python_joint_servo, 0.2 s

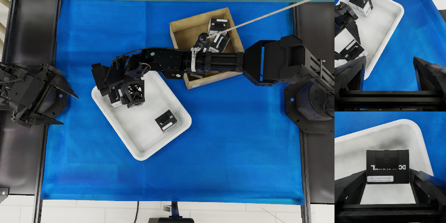R joints -5 47 -34 18 52 -35, 6 179 72, -19 48 -86, 93 38 1, 58. L joints -21 -64 56 -4 53 4, -81 283 225, -28 -64 -72, -91 40 0, 70. Camera -199 18 877, 18 1 -98, 3 -100 -1
right.servo_j([-0.091, 0.814, -0.596, 0.311, 0.901, -0.611])
right.gripper.move(0.058)
left.servo_j([-0.358, -1.114, 0.986, -0.065, 0.928, 0.077])
left.gripper.move(0.070)

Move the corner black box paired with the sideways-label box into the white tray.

right.servo_j([-0.087, 0.820, -0.582, 0.323, 0.872, -0.620])
right.gripper.move(0.054)
